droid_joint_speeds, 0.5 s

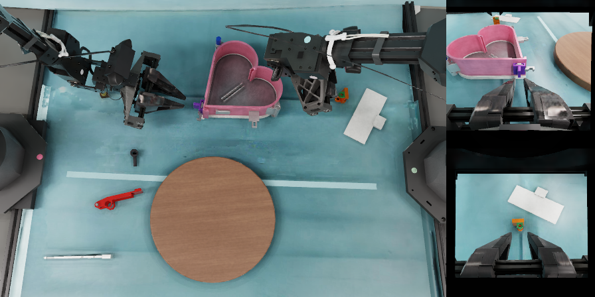R joints -22 28 10 -17 94 162, 171 -221 60, 1 -71 -71, -100 0 -1, 27. L joints 44 23 54 56 -69 -10, 135 101 49, -15 -96 -25, -99 16 0, 14. Camera -184 37 815, 27 -3 -96, 2 -100 4

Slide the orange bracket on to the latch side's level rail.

[-0.02, 0.00, 0.13, -0.02, -0.11, 0.01, 0.59, 0.00, 0.00, 0.00, 0.00, 0.00, 0.00, 0.80]
